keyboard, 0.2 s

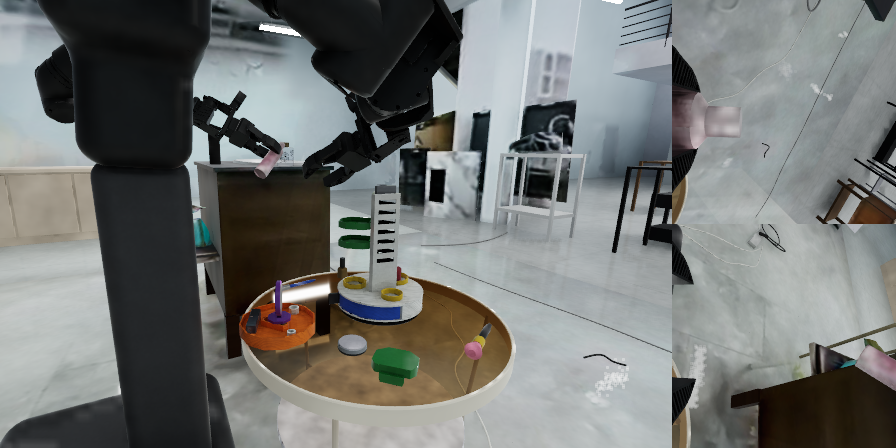R -49 64 823, -71 53 46, 67 32 67, 65. L -196 7 1126, 80 50 33, 55 -41 -72, 39. Camera 377, 0 21 98, 100 -1 0

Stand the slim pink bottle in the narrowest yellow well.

R> d1 r4 w4 e1 j1 L> d14 f2 s25 i2 e3 l3 x13
